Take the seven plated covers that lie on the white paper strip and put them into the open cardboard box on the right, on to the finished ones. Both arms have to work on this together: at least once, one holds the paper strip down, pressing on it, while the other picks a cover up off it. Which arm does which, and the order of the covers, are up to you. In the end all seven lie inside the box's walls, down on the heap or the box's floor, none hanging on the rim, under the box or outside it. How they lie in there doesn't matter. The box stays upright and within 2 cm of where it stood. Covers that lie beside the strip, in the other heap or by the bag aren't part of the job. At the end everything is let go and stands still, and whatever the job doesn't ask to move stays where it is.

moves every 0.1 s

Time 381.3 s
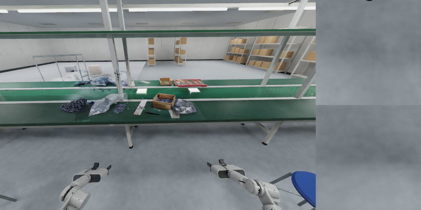C529 R606697374499566575600499503094e610645245 L399698369500566575600498501094e395645240 E500530

R500493500e500493500 L500493500e500493500
R504486499e502486499 L501487498e501486499
R504482499e502482499 L501483498e501483499
R502482499e501483499 L501483499e500483499
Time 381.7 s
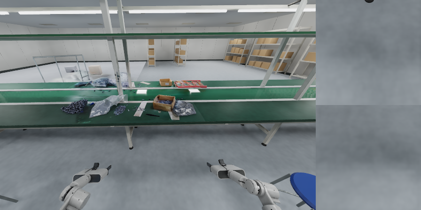C529 R603696375499567575600499503094e607644246 L396696371500566575600498501094e391644242 E500530

R502482499e501482499 L501483499e500483500
R502483499e501482499 L501483499e501482499
R502483500e501482500 L501483499e501482500
R502482500e501482500 L501483499e500483500
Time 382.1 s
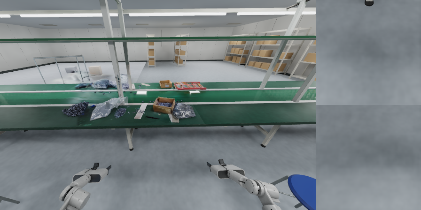C529 R603696374499566575600499503094e607644245 L396697370501566575600498501094e391645241 E500530

R503482499e501483499 L500483499e500483500
R503482499e501482499 L500483499e501482500
R502482500e501482500 L501483499e501482500
R502482499e501482499 L501482499e500482499
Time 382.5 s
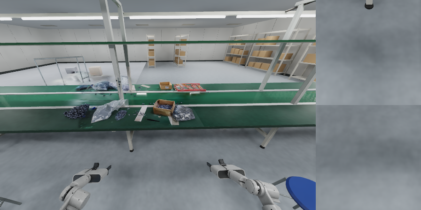C530 R604696371499566575600499503094e608645242 L397697366500566575600498501094e393645238 E500530

R503482499e501483499 L501483499e500483499
R503482500e501483499 L501483499e501483499
R502483499e501482499 L500483499e501482499
R502483499e501482499 L501483499e501482499
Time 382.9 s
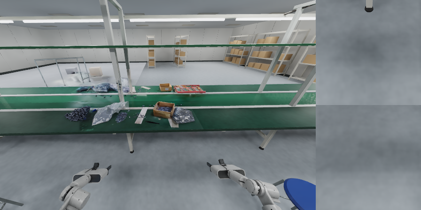C530 R605696372498566575600499504094e611644243 L398697365500566575600498502094e395644236 E500530

R502483499e501482499 L501483499e500483499
R502482500e501483500 L501483499e500483499
R502482500e501482499 L501483499e501483499
R502482499e501482499 L501483499e501482499
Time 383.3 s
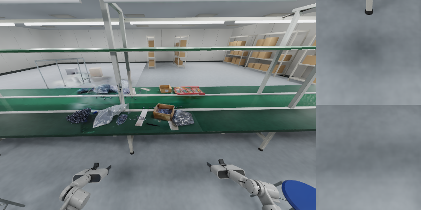C529 R604698374498566575600499503094e609646245 L397699369500566575600498501094e393647240 E500530

R503482499e501482499 L500482499e500482499
R503482499e501483499 L500483499e500483499
R502482499e501483499 L501483499e501483499
R502483500e501482500 L501483499e501482499
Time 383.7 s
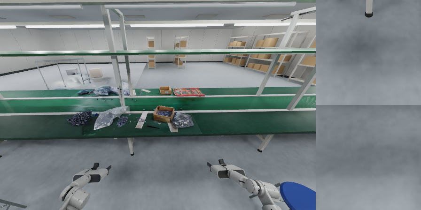C530 R604696369500566575600499502094e606645239 L396697367502566575600498500094e390645238 E500530

R502488500e501487500 L501488499e500487499
R502493500e501494499 L501494499e500494499
R503498499e501498499 Le501498499
R503500499e500498499 Le501498499
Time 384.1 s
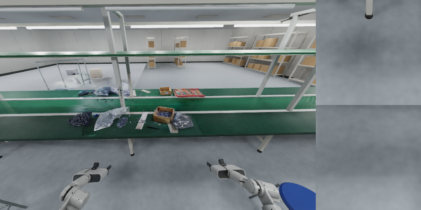C530 R603699370499566575600499503094e607648241 L396700366501566575600498501094e391648237 E500530

R502500499e500498499 Le500498499
R502499499e501498499 Le500498499
R502499499
hold
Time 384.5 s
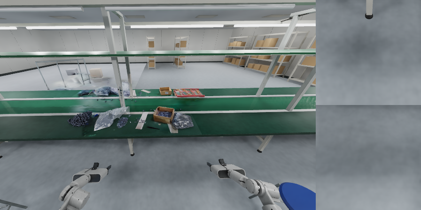C530 R604699370499566575600499503094e607648241 L396700366501566575600498501094e391648237 E500530

hold
hold
R500497500499499499460 L509498499500502500500
R500495501498498499460 L517495499500504500500
R500490501496495498461 L535489499501508500500
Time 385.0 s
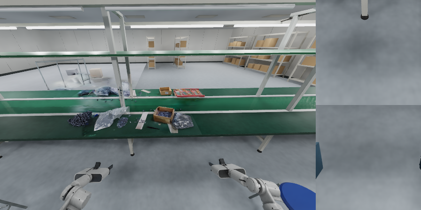C530 R604698369498569573600497505063e609647243 L402698366504565576600498496094e392648237 E500530

R500484502494493497474 L551485499501512499500
R500477501492490495487 L559482498501514499500
R499473500491488494500 L563480497502515499500
R498469500490486494500 L564480495502515499500
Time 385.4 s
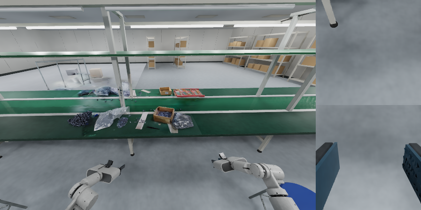C530 R603688369492578562597492522045e618643254 L428691364521564574597497475094e393649240 E500530

R497467498488485494500 L565480492502515500500
R496466496488485493500 L564480489502515500500
R495466494489485493500 L563480487501515499500
R492466492488485493500 L563479483501515499500
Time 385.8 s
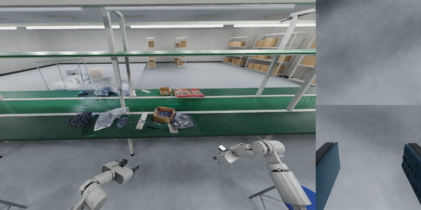C530 R600674367488589545588488546044e626634272 L456682359538562568588497453094e397649245 E500530

R492468489488485493500 L562479481502515499500
R491469488488485493500e507469539 L561480477502515499500e505498515
R490470486488485493500e503468537 L559480474501515499500e505498517
R489472485489485494500 L557480471502515500500
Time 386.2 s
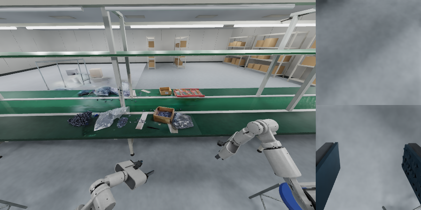C530 R596662360490596525573490568044e628621289 L483674348554560559575498434094e401648250 E500530

R488475484489486494500 L557480469502515500500
R489477485490487494500 L556481465501515499500
R490481486491489495500 L554480463501515499500
R491484487493491496500 L549482462502514499500
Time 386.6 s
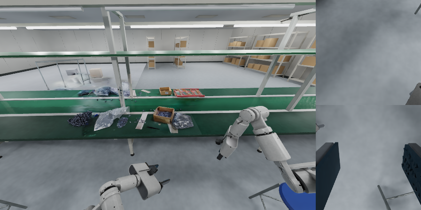C530 R592653353495600509559496581044e624612299 L507665333567558547558499419094e408647254 E500530

R492487489494492496500 L545483462502513499500
R494490491495493497500e499483511 L536487468501511500500
R495492493496494498500e502484508 L528489474501509500500
R497494495497496498500 L518493482501506500500
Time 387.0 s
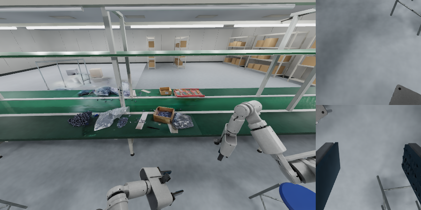C530 R589649350499600501550499587044e623607303 L522660320573557537545500411094e414646256 E500530

R498496497 L511495489500504499500e510499493
R499498499 L505497495e508500493
Re503496501 L501499498
Re503496501
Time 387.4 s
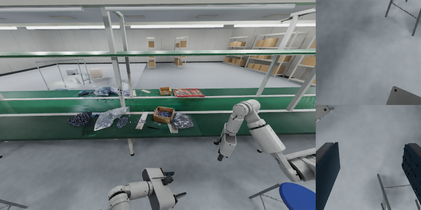C530 R589649349500600500549500587044e623605304 L524659318575557535542500409094e416646254 E500530

hold
hold
hold
hold
E357608
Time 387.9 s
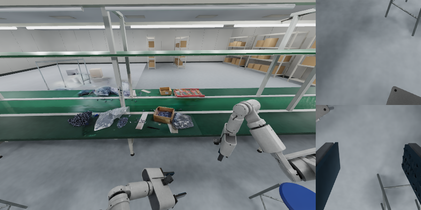C530 R589649349500600500549500587044e623605304 L524659318575557535542500409094e416646254 E496533

E357608
E403562
E475514
hold
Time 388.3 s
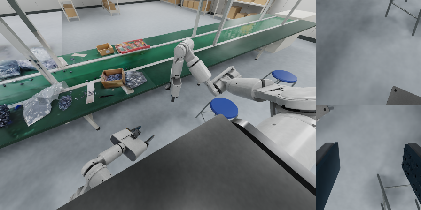C551 R523637378500600500502500600044e575594354 L481648320549557566580500440094e416635213 E472552

hold
B505501502
B510502504
B514503506
B517505506
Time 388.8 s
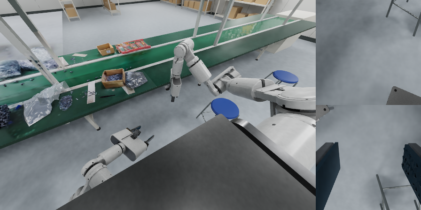C551 R527636379500600500500500600044e579592357 L486646321548557567581500442094e423633212 E472552

B518505507
B518505507
B518505507
B518505507
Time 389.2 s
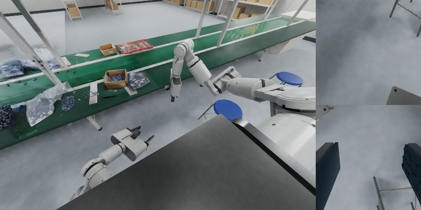C551 R525639381500600500501500600044e577596358 L483650323548557567581500441094e420636215 E472552

B518506507
B518506507
B519506507
B519505507
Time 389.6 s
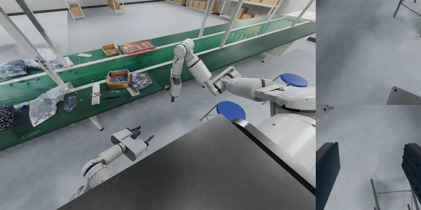C551 R524641378500600500501500600044e576597355 L482651320548557567581500441094e419638212 E472552

B519505508
B518505508
B518505507
B518505507
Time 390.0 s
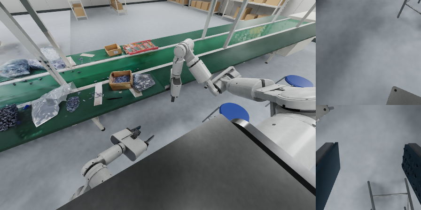C551 R524640378500600500500500600044e576596355 L482650320548557567581500442094e420637211 E472552

B518505507
B518505507
B518505507
B518505508
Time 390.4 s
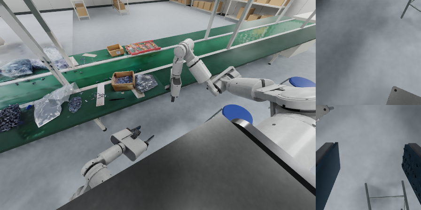C551 R523640377500600500501500600044e575596354 L481650319549557567581500441094e418637211 E472552

B518505508
B518506507
B518506507
B518506507
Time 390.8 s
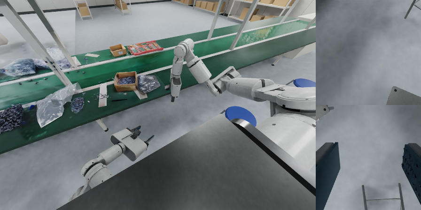C551 R522643385500600500500500600044e575600362 L481654326548557567582500442094e419641217 E472552

B518505507
B518505507
B518505507
B518505508
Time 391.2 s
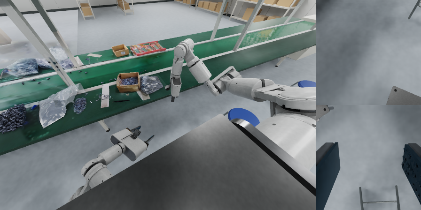C551 R522638377500600500501500600044e574595354 L480649320549557567581500441094e416635212 E472552

B519505508
B519505507
B519505507
B518505507
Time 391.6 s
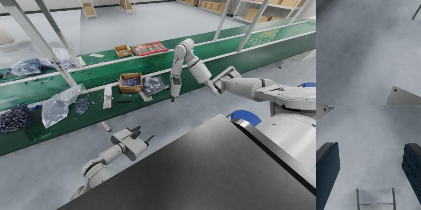C551 R525642378500600500501500600044e577598355 L483652320549557567581500441094e420639212 E472552

B518505507
B518505507
B518505507
B518505508
